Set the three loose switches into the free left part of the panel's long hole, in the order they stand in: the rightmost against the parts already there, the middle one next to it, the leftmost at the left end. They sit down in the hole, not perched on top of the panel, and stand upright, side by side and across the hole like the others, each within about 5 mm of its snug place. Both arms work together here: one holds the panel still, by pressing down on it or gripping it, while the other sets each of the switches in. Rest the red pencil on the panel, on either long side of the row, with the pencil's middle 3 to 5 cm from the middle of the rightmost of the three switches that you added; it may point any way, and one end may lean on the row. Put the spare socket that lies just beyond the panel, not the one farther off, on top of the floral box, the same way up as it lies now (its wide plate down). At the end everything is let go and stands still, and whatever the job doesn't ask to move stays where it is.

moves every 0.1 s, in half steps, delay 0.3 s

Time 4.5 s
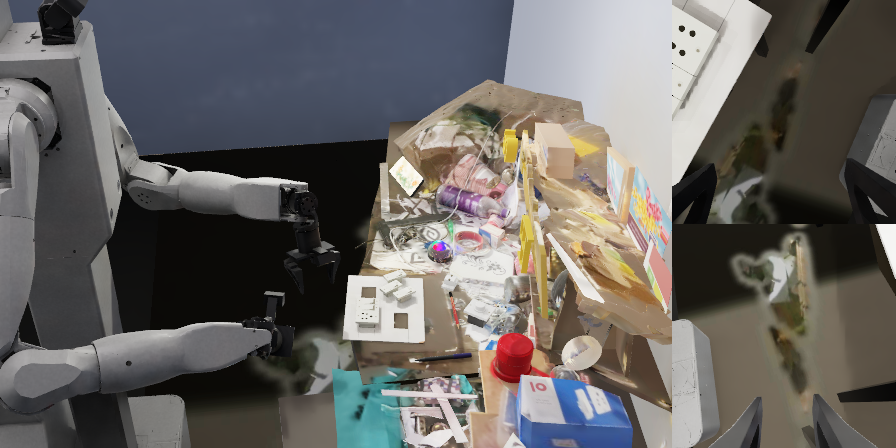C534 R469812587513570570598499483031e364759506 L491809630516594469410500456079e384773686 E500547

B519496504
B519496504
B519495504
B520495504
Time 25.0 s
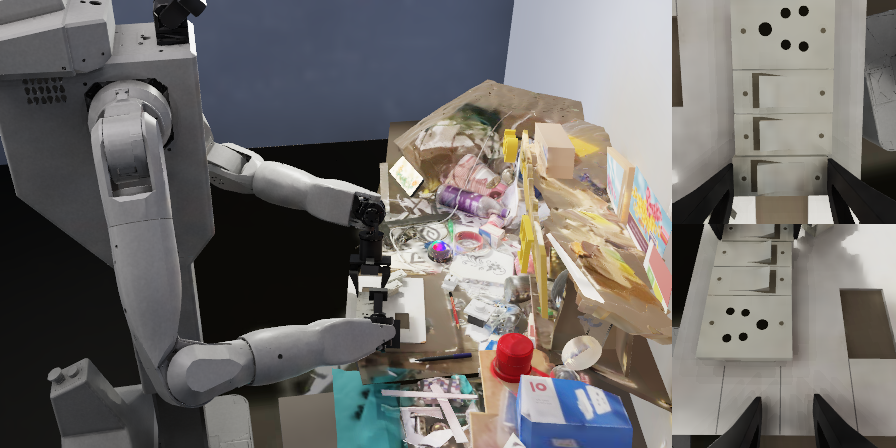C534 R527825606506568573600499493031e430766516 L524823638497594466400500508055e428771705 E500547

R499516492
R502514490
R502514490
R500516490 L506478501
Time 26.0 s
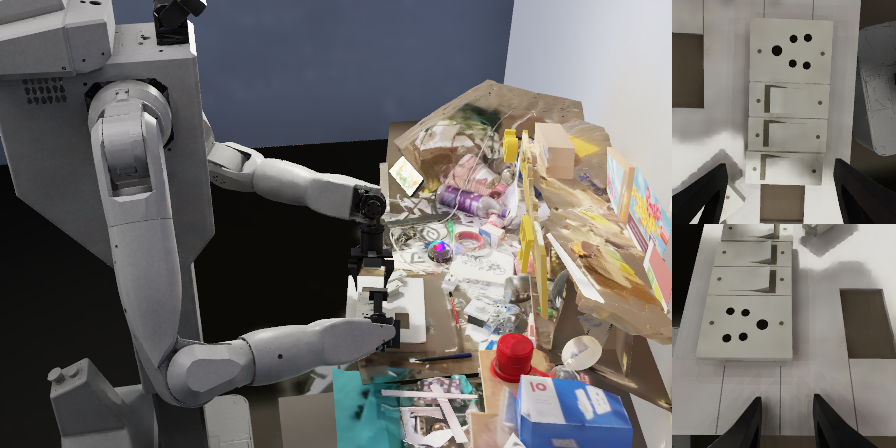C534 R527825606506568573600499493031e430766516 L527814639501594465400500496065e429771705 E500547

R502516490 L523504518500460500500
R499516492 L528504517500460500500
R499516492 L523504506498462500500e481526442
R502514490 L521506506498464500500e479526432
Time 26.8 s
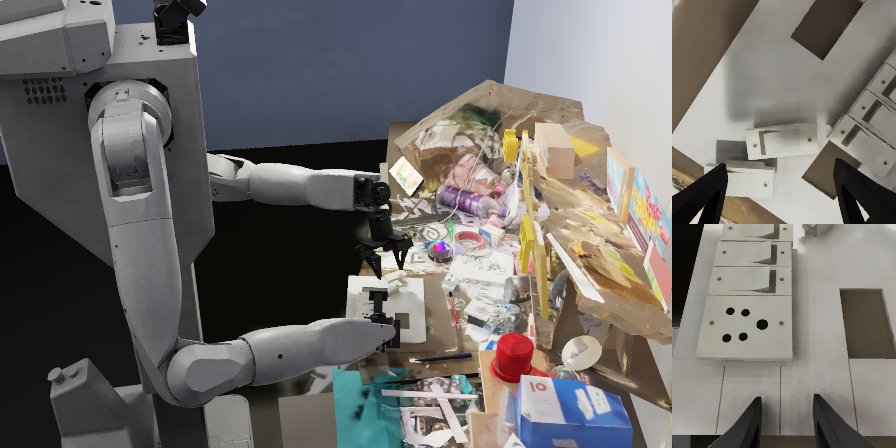C534 R527825606506568573600499493031e430766516 L537813646520594471418500443065e424775693 E500547

R501514492 L496522487
R500516490 L492524478
R500516490 L497522491e491510456
R501514492 L500516498e490510450
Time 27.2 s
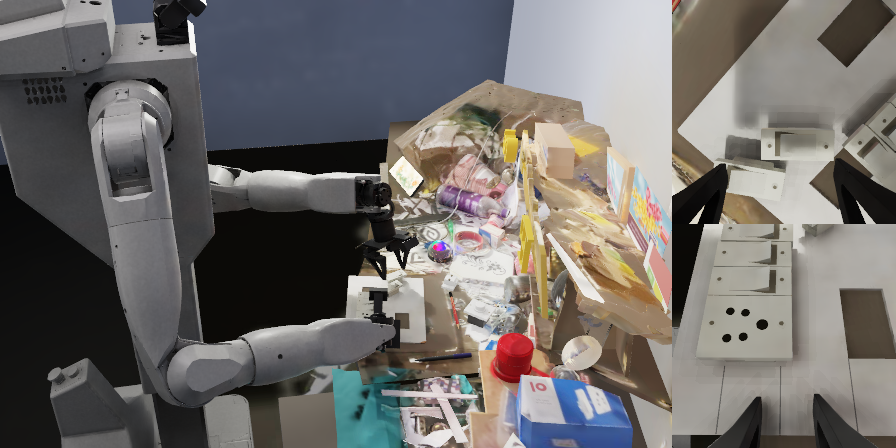C534 R527825607506568573600499493031e430766516 L539815647521594472421500439065e422777685 E500547

R501516492 L498508489
R499516492 L494506479
R499516492 L499504496
R502516490
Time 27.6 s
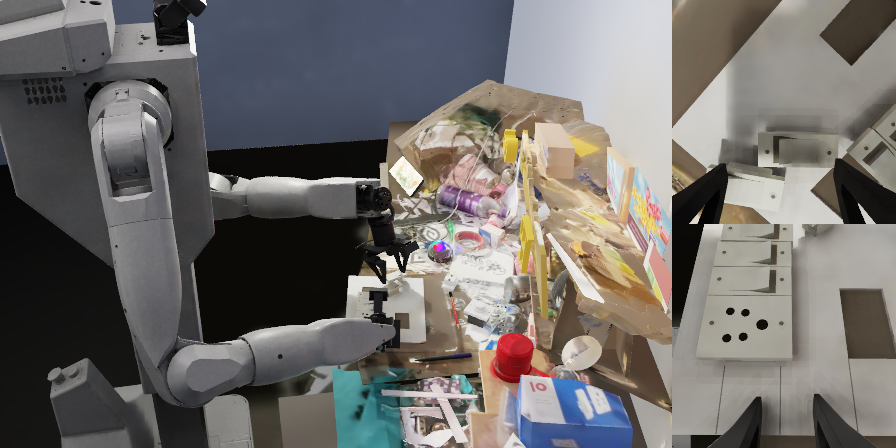C534 R527825607506568573600499493031e430766516 L539817647521594472421500439065e421778680 E500547

R501514492 L500504500
R499516492 L498504500
R500516490 L500504500
R499516492
R499516492
R501514492
R500516490
R500516490
R499514492
R501514492
R501516492
R499516492
R499516492
R499514492
R501514492
R501516492
R499516492
R499514492
R499514492
R501516492 L498504500
R500516490
R499514492 L500508502
R501514492 L501514504
R499516492 L501518504e495506471
R499516492 L501518506e492506464
R501516492 L499512494
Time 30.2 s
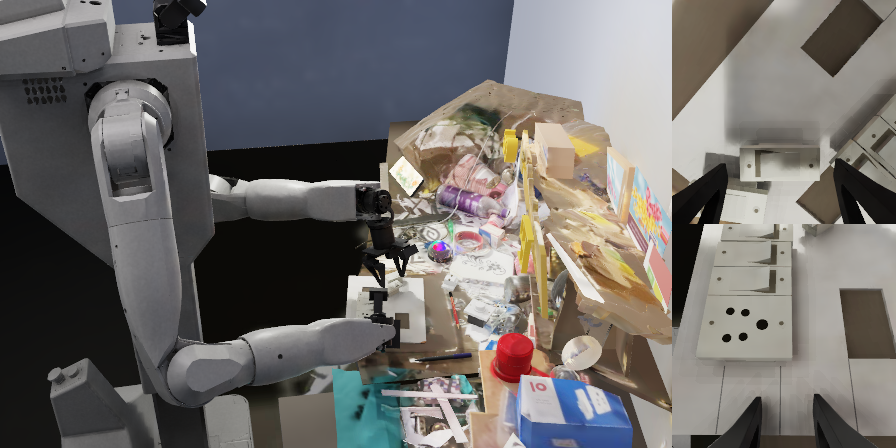C534 R527825607506568573600499493031e430766516 L539818647521594472420500440065e421778677 E500547

R499516492 L495504481
R500514490 L497502493
R499514492
R501516492 L498504500
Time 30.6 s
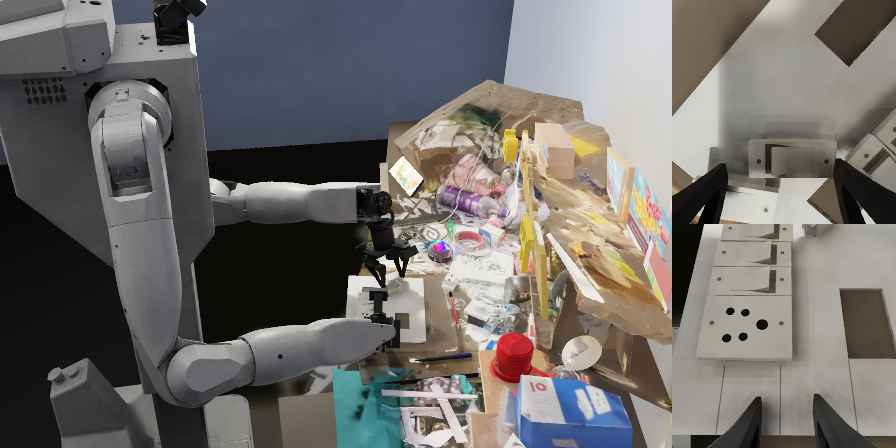C534 R527825607506568573600499493031e430766516 L539820648521594472421500439065e420778675 E500547

R500516490 L498504498
R499516492
R499514492
R499516492
R499516492
R499514492
R499516492
R501516492 L500504502
R502514490
R499516492
R499516492
R499514492
R501514492
R499516492
R499516492
R499516492 L503508496
R499516492 L505514495
R499516492 L505514495
R499516492 L503508494e499502480
R499514492 L503504496e499502482
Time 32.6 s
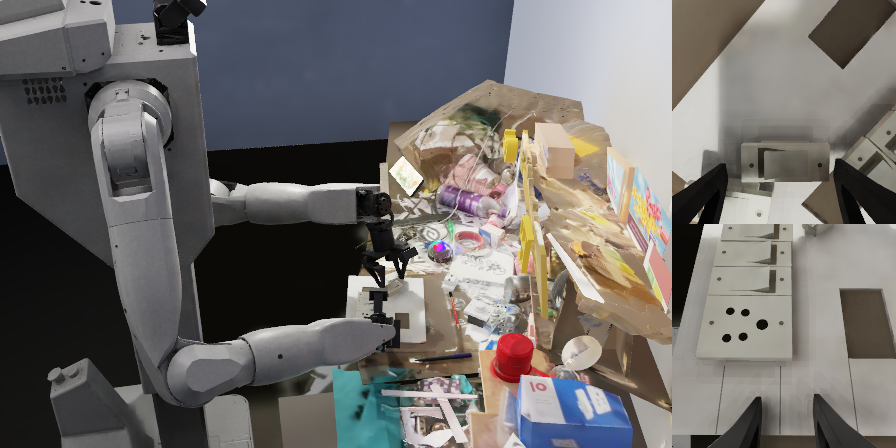C534 R527825607506568573600499493031e430766516 L539821647521594472421500439065e420778674 E500547

R501516492 L503502494
R501516492 L499504494
R499514492 L499504496
R499514492 L498504498
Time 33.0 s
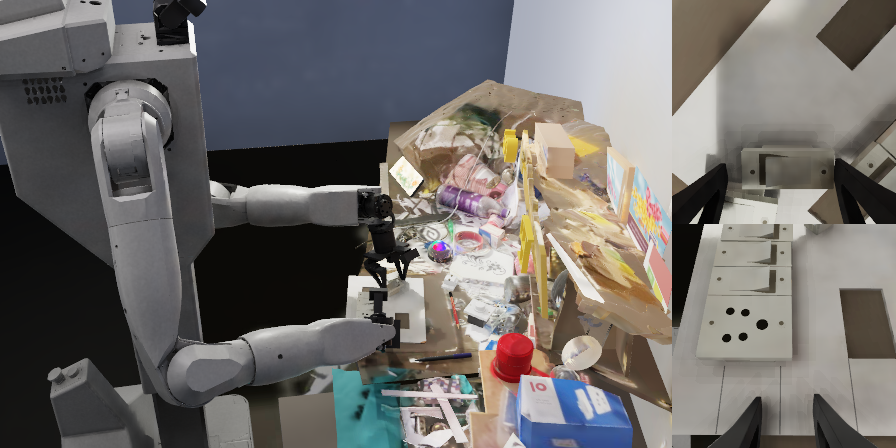C534 R527825607506568573600499493031e430766516 L540821647522594473421500439065e420778672 E500547

R499516492 L498504498
R499516492 L498504498
R499516492
R499516492
R499516492
R499514492 L500504498500502498500
R499516492 L500506500
R499516492 L500506500
R500516490 L500506500
R499516492 L502504500
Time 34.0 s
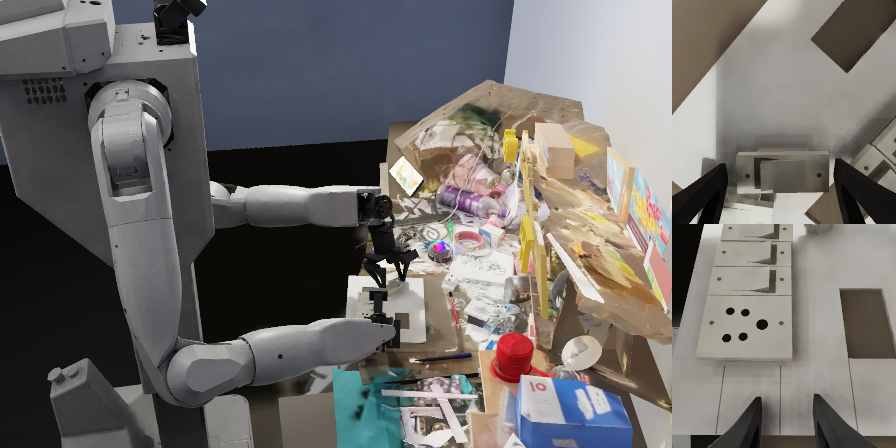C534 R527825607506568573600499493031e430766516 L539822647521594472420500440065e420778671 E500547

R499514492
R499516492
R499516492
R499516492
R502514490
R502514490 L500502500502500500478
R499516492 L500502500502500500478
R499516492 L500502500500500500489
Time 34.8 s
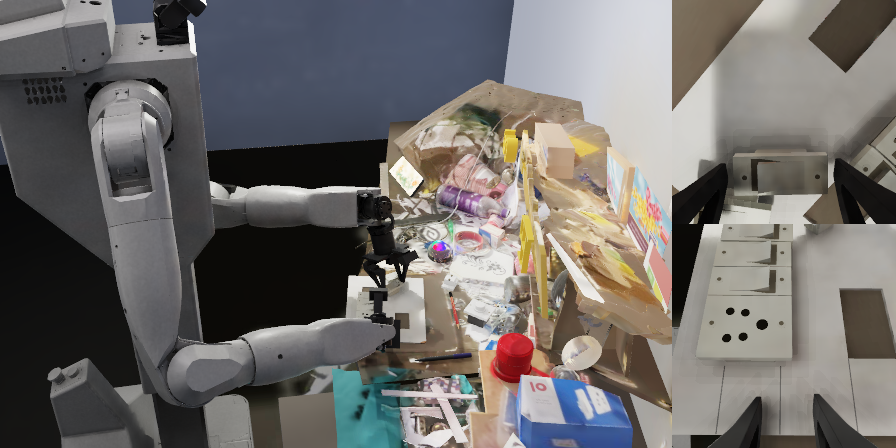C534 R527825607506568573600499493031e430766516 L539822647521594472420500440065e420778671 E500547

R499516492 L500504502500500500490
R499514492 L500504502500498500490
R500516490 L500502502500500500490
R500516490 L502470502
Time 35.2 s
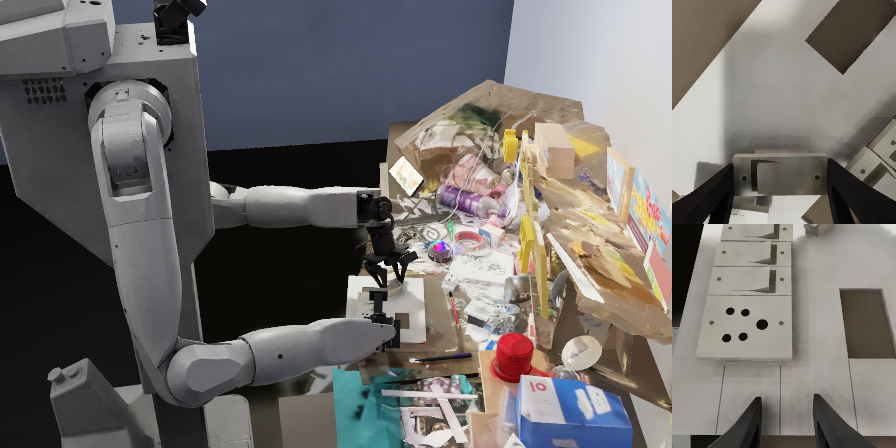C534 R527825607506568573600499493031e430766516 L539822646521594472420500440055e420778672 E500547

R501514492 L500438500
R499516492 L494444501500516500490
R499516492 L494464511503532496490
R500516490 L489484518502538498490e510500546
R501514492 L482492519502538500490e508498548
R499516492 L478498510500540500490
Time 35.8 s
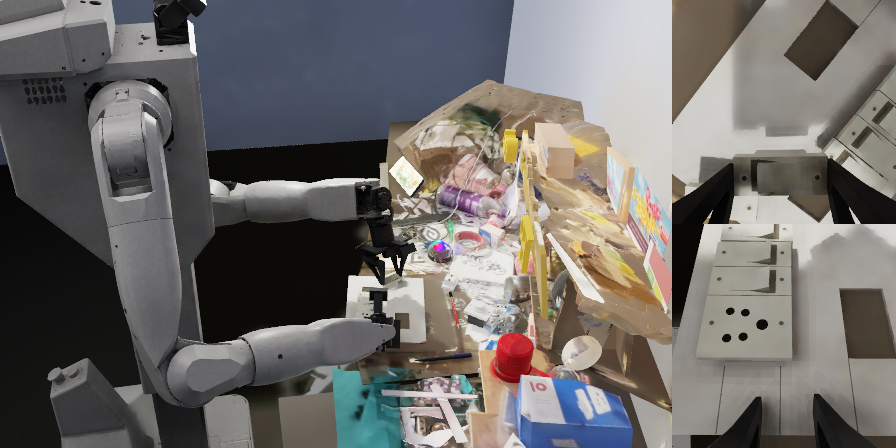C534 R527825607506568573600499493031e430766516 L538813644518593469414500449055e421778676 E500547

R499516492 L478500510502540500490
R499516492 L481502515502540498490
R501516492 L482504513502540498490e515490569
R499516492 L478506510500540500490e515486576
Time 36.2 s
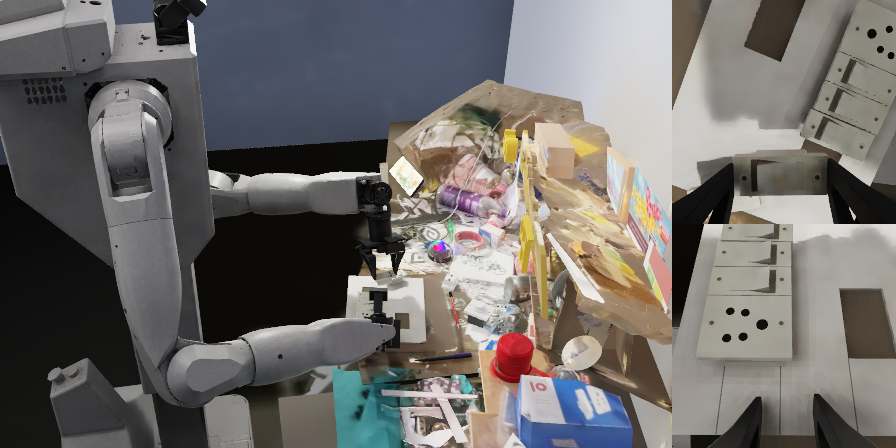C534 R527825606506568573600499493031e430766516 L532813646508594466403499475055e423777685 E500547

R499514492 L478508521502540500490
R499514492 L490514523504520499490
R502516490 L493522505e502496533
R499516492 L491526494e501496531
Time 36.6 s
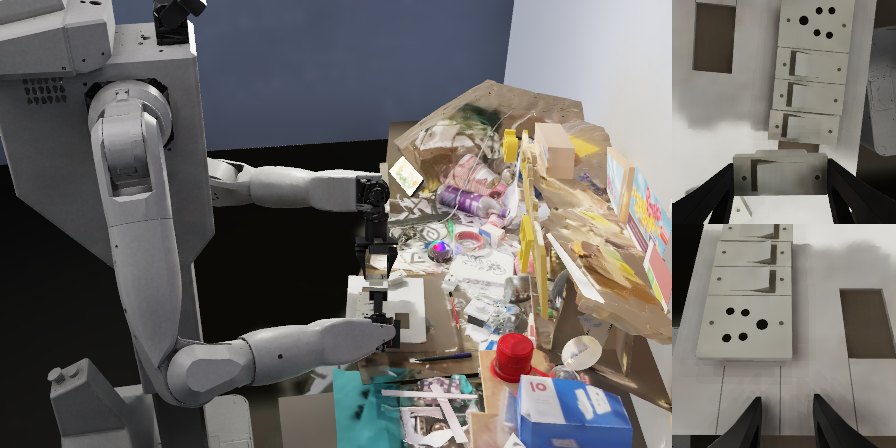C534 R527825606506568573600499493031e430766516 L528813646498593464400500505055e425775694 E500547

R499514492 L492518499
R499516492 L502512513
R499516492 L501514506
R499516492 L498516500e504496525
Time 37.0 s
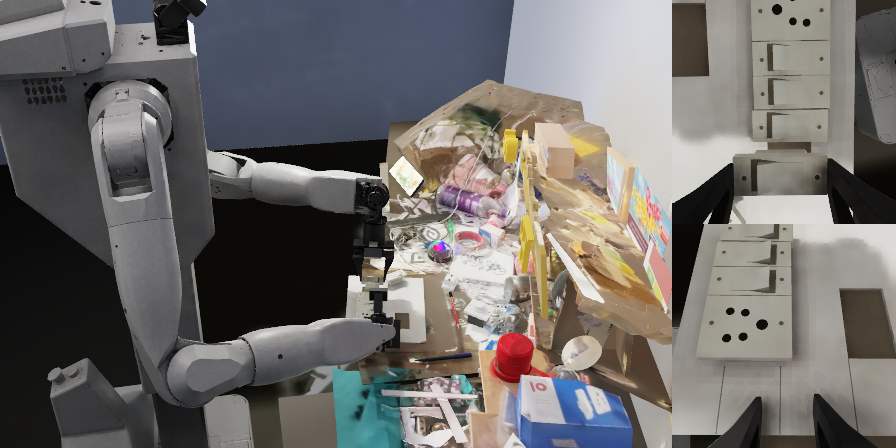C534 R527825606506568573600499493031e430766516 L526816646497594465400499508055e425774699 E500547

R499516492 L496518499e505494529
R499516492 L495518507
R499516492 L506508513
R499514492 L503504505
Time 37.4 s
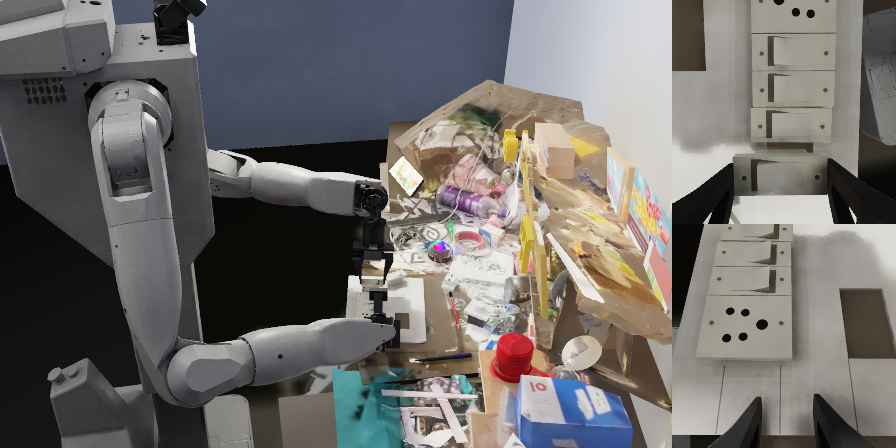C534 R527825606506568573600499493031e430766516 L524819644496594465400499509055e425773701 E500547

R499516492 L504502503
R499516492 L504502503
R499516492
R499516492
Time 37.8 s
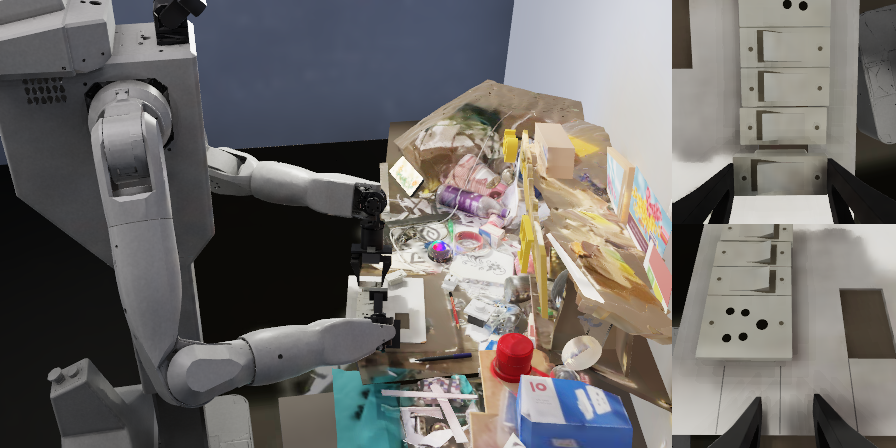C534 R527825606506568573600499493031e430766516 L525820645497594466400500508055e425773703 E500547

R499514492
R499516492
R499516492 L496510497
R499516492 L494516497
R499514492 L494516497
R499514492 L492516497e502498514
R501516492 L491518494e501498518
R499516492 L488518498
R499516492 L496510497
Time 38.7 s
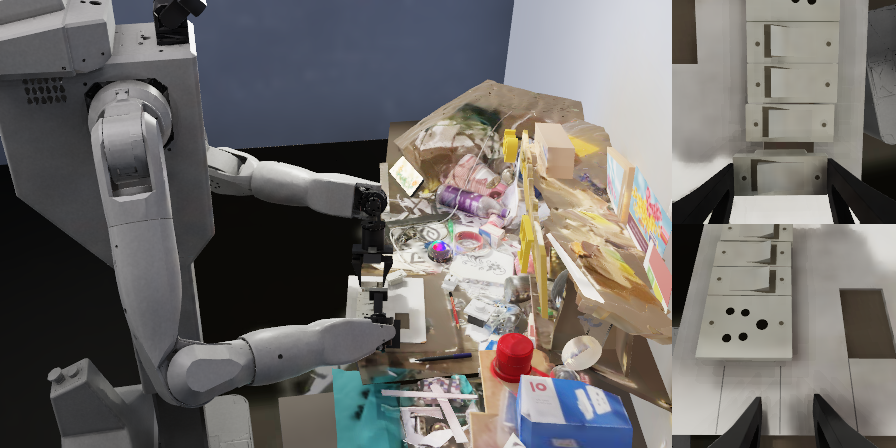C534 R527825606506568573600499493031e430766516 L525822645498594465400500507055e425773704 E500547

R501514492 L498504489
R499514492 L498504489
R499516492 L497504493e505498509
R499516492 L499506496e504498511
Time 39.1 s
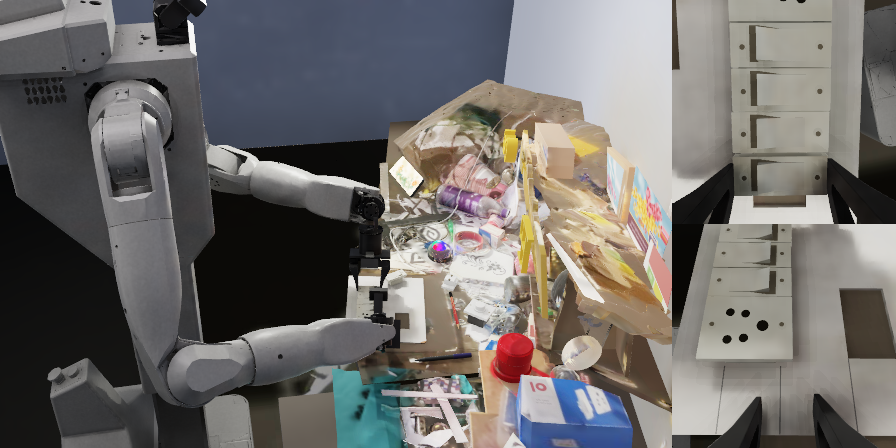C534 R527825606506568573600499493031e430766516 L524823645497594466400500507055e425772705 E500547

R499514492 L498504498
R499516492 L498504502
R499516492 L498504502
R499514492 L498504502
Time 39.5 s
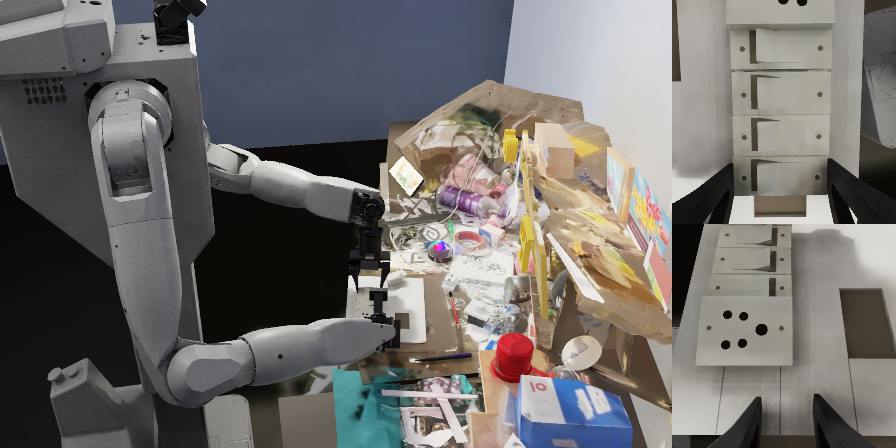C534 R527825606506568573600499493031e430766516 L524823643497594466400500508055e426772705 E500547

R499514492 L498504502
R499516492 L498504500
R499516492
R499514492
R499514492 L500502500500500500522
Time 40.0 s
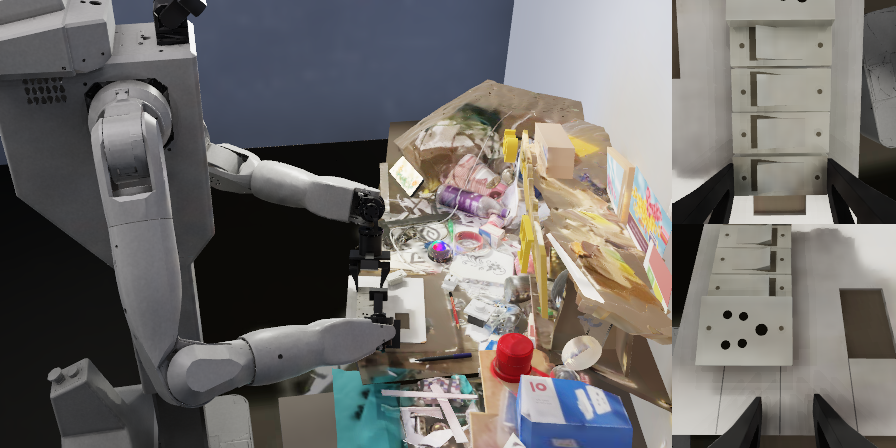C534 R527825606506568573600499493031e430766516 L524823643497594465400500507055e426772706 E500547

R499516492 L500502500500500500522
R499516492 L500504500500500500516
R501514492
R499516492
R499516492
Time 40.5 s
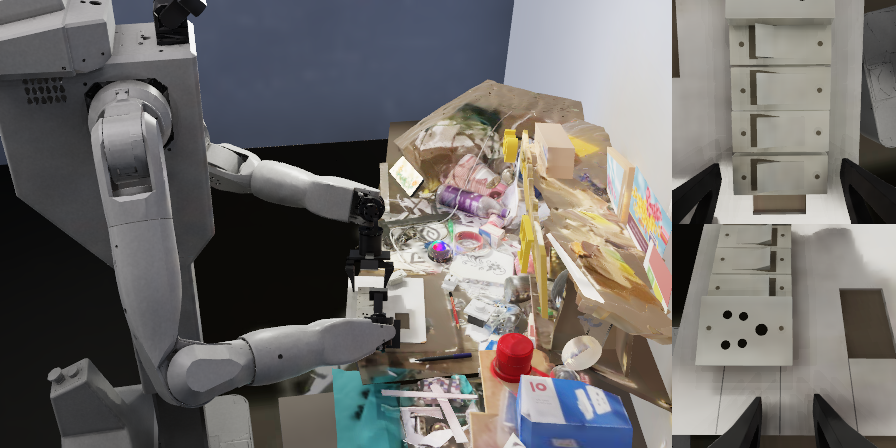C534 R527825606506568573600499493031e430766516 L524823643497594466400500507075e426772706 E500547

R499514492
R499514492 L496502475482502501500
R499516492 L494502450465502502500
R499516492 L496506463475500502500
R499516492 L487514457479502505500
R499516492 L492506454475502502500
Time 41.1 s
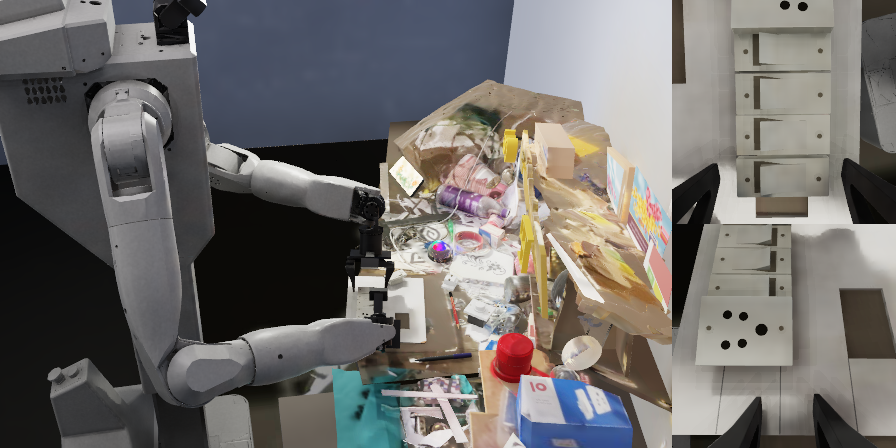C534 R527825606506568573600499493031e430766516 L525822641497589454400501507075e425773704 E500547

R499516492 L497502457473500502500
R499514492 L496506475486500502500
R499514492 L496506477487500502500e499506494
R499516492 L498504477488500500500e499504494
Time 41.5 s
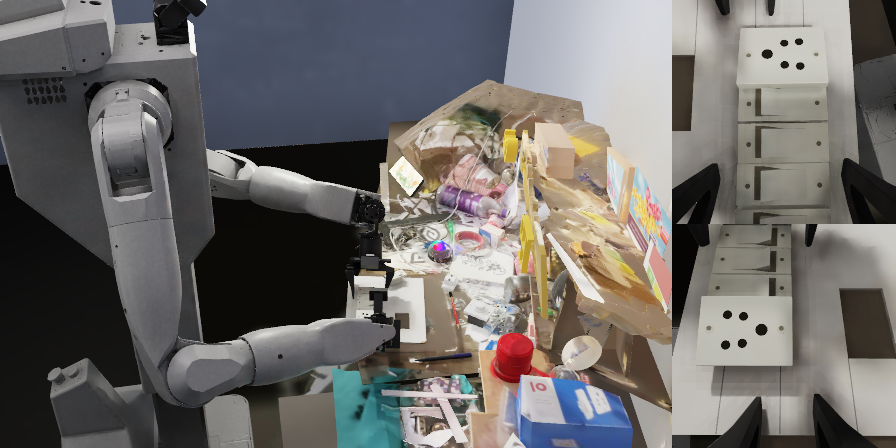C534 R527825606506568573600499493031e430766516 L523822634496582443400500508075e423774701 E500547

R499516492 L497504479488502500500
R499516492 L497506481488502500500
R499514492 L497504479487500502500
R499514492 L497504481487500502500
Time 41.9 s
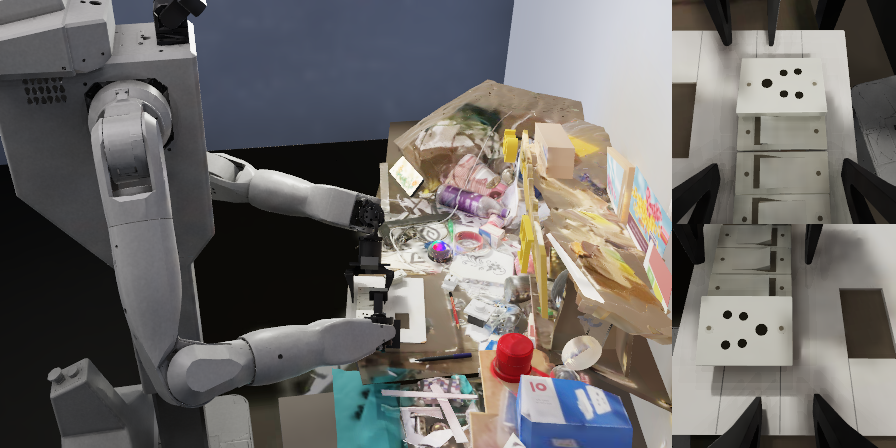C534 R527825606506568573600499493031e430766516 L523822630495576436400500509075e423775698 E500547

R499516492 L497504481490500500500
R499516492 L500504486494500501500
R499514492 L499504492
R499516492 L501502496
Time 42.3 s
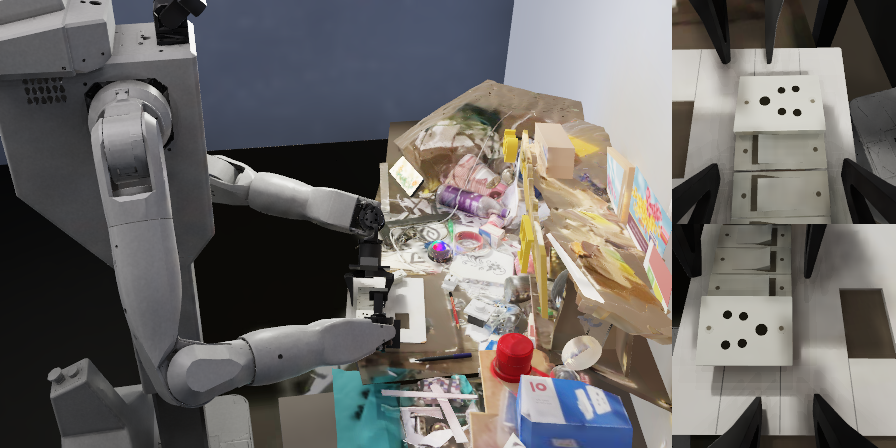C534 R527825606506568573600499493031e430766516 L522823627494572431400500509075e422775697 E500547

R499516492
R499516492
R499516492
R499516492
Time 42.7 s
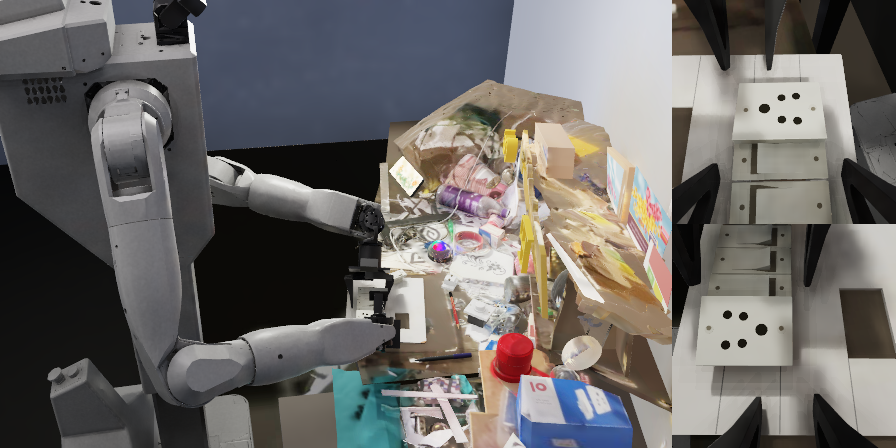C534 R527825606506568573600499493031e430766516 L522823626494571430400500509075e422776696 E500547

R499514492 L498504498
R499514492
R499516492
R499516492
R499516492
R499516492
R499514492
R499514492 L500502500500500500473
R499516492 L500502500500500500473
R499516492 L500502500500500500485
R499516492 L500504500500500500494
R499516492 L500504500500500500494
R499514492 L500502500500500500494
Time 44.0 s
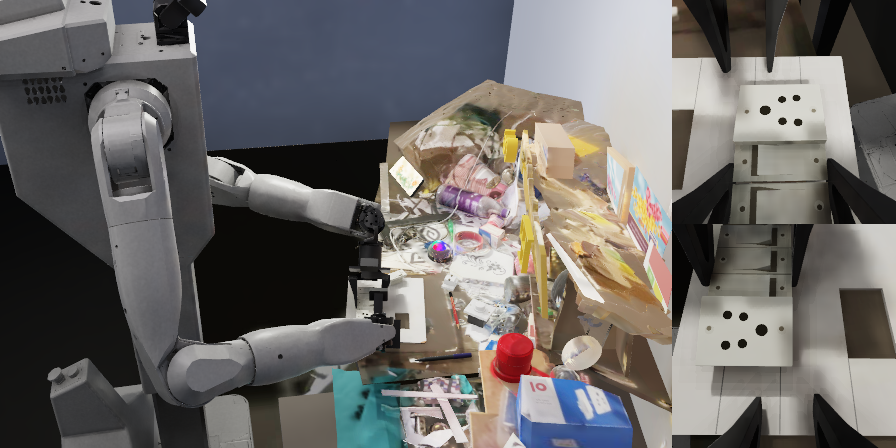C534 R527825606506568573600499493031e430766516 L522823626494571430400500509055e422776696 E500547

R499516492 L501504504500498500504
R499516492 L501504508
R499516492 L500504510
R499516492 L500504512500498500500
R499514492 L501504508
R499516492 L499504504
R499516492 L499504504
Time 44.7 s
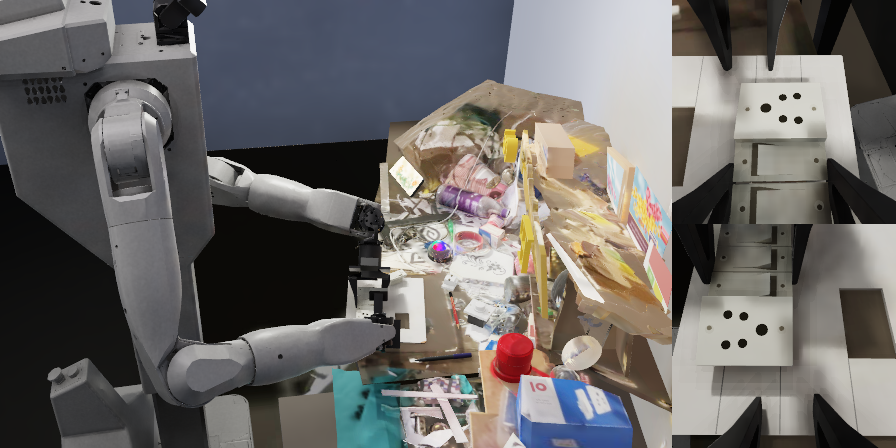C534 R527825606506568573600499493031e430766516 L522823627494571429400500508055e422776696 E500547

R499514492 L499504504
R499514492 L499506504
R499516492 L499506504
R499514492 L499506504
R499514492 L499506504
R501514492 L500504502
R499516492 L500504502
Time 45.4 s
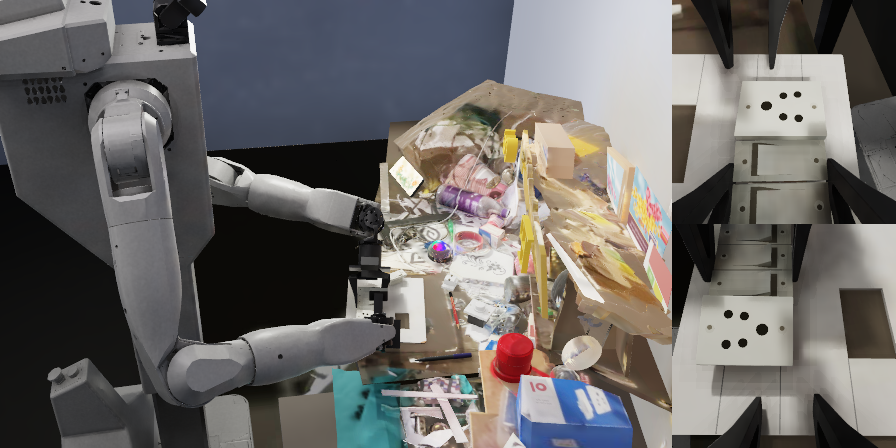C534 R527825606506568573600499493031e430766516 L523823627494570429400500507055e422776696 E500547

R499516492 L500504500
R499514492 L500504502
R499516492
R499516492
R499514492 L500504500
R499516492
R499516492
R499514492
R499516492
R499516492 L500502502
R499516492 L501504506
R499516492 L501504506
R499516492 L499502504
R499516492
R499514492
